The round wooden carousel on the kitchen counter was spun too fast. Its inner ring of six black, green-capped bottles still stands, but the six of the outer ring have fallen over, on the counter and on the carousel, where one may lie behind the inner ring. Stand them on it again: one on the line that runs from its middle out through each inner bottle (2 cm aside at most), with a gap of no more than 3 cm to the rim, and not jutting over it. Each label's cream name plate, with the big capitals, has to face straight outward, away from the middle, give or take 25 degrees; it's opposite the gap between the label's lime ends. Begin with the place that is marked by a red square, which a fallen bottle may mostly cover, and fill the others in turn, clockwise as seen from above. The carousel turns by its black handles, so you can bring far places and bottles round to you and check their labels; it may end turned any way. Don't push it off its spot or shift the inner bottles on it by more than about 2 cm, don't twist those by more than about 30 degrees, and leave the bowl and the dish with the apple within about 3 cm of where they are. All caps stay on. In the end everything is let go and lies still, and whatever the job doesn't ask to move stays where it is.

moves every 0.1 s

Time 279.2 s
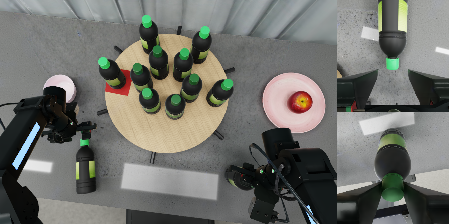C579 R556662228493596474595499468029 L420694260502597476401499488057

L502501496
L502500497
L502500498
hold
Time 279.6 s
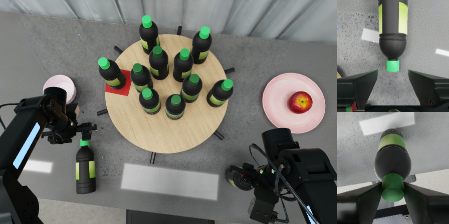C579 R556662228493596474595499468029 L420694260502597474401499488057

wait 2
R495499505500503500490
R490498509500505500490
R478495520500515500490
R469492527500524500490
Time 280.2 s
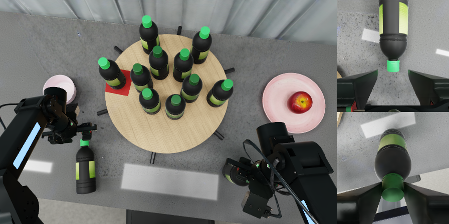C579 R551660233491596475591498459029 L420694260503597474401499488057

R460488534500534501490
R456486537499541501490
R453486539499544501490
R451487540499545501490
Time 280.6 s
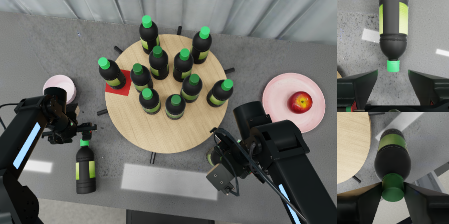C579 R537656245483597481568498427029 L420694260503597474401499488057

R451490540499544501490
R451493541500542502490
R456497537500535502490
R462499534501529502490
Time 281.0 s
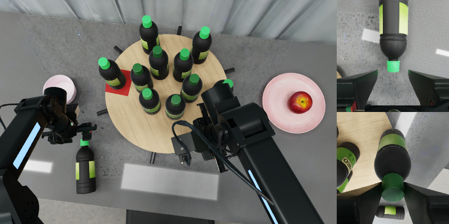C579 R518653258478597490523496403029 L420694260503597474401499488057

R473499525501520502490
R481499518502513502490
R490499512502507502490
R494500509502503502490
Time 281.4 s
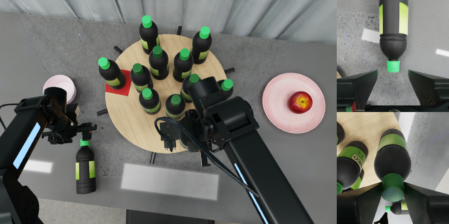C579 R513652262477597493509495401029 L420694259503597474401499488057

R496500508502501502490
R496500507502501502490
R496500507503501502490
R496500507503501502490
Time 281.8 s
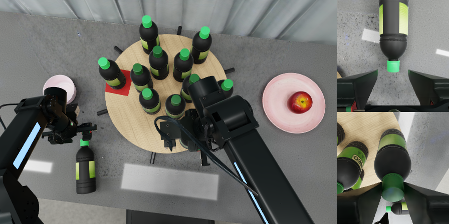C579 R513652262477597493508495400029 L420694259503597474401499488057

R496500506
R497500504
R498500501
hold
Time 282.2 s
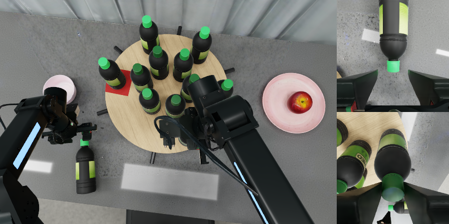C579 R512652264476597495508497400029 L420694259503597474401499488057

hold
hold
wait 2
R498504500500489500490 L500506499
R496508500500479501490 L500513497
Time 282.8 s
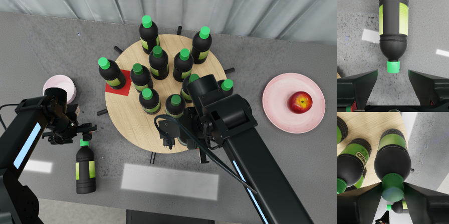C579 R511654264476597493514497401029 L420695259503596474401499488057

R495509500500476501490 L500524495
R496508499501477501490 L500531494
R498507498500486501490 L499526496
R500507498500493500490 L499518499
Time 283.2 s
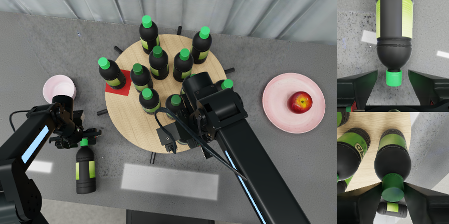C579 R510657264476596489535498407029 L421704256503596473401499488057

R500506498 L499509502502501500466
R501507498 L499505501501501500466
R500506499 L499502501501501500478
R501504499 L499502501501500500493
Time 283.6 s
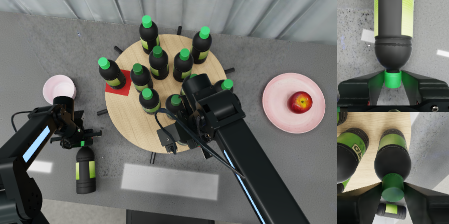C579 R510659264476596488536498407029 L421706256503596474401499488030

R501502499500499500530 L493499500500496500494
R501502498499499500530 L486497499500491500494
R504492499499499499526 L469495494499479500504
R509484500499499498507 L454493489498469501500
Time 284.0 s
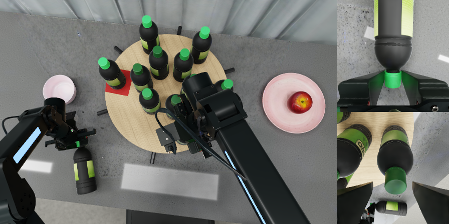C579 R509656265473596490537500407058 L415706255509596475404501472030

R527483495500500498500 L444486477495461500500
R543487488500500497500 L445480468493457498500
R554502481500500497500 L454472457490456494500
R556517475498498497500 L462466452489456491490
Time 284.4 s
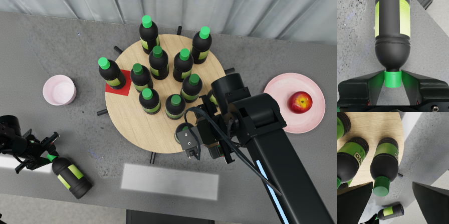C579 R523651261473596491535501406058 L394701242525594477433500426030

R543520478497498497500 L475461449488459486490
R529513485498497497500 L486457448488461482490
R514507491499497497500 L503451458489471478504
R508506494499498497500 L514447469490480476490
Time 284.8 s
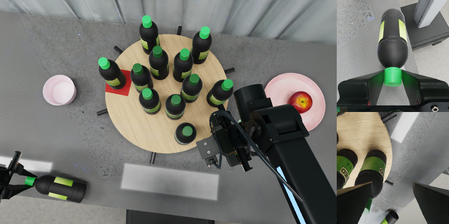C579 R532654257473596490536500407058 L386689225551585483470498405030

R506505496498499497500 L529443483494490482493
R506505497498499497500 L534442489498495491494
R506504496498499497500 L533450492502498508470
R506505496498499497500 L528463494506498520470
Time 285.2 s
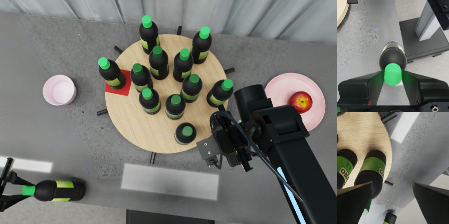C579 R532655257473596490537500407058 L396672221550585486475499403030

R505504497498500497500 L523473495508498528471
R503503497 L519477495508497530490
R502502498 L517480495508497530490
L514482496509497530490
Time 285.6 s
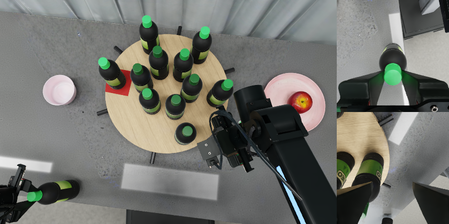C579 R533655256475596488537498407058 L404665219514599494475498403029

L521481508506493521490
L529478520504488512490
L540480540503481505490
L546480552502476502490
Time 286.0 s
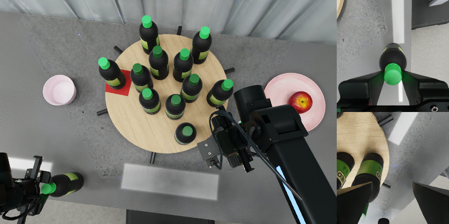C579 R533656256476596488537498407058 L417660229501600497487497401029

L550482558502473502490
L552483555502471502490
L555484549501469501490
L556485546501467501490
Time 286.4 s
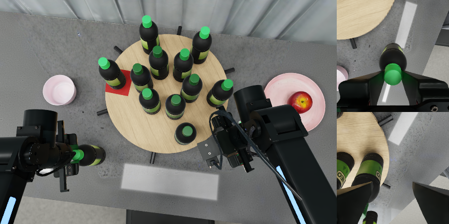C579 R533656256476596488537498407058 L437656250500600497519497402029

L558487544501467501490
L560489543501467501490
L553491538500471501490
L545491533500475501490
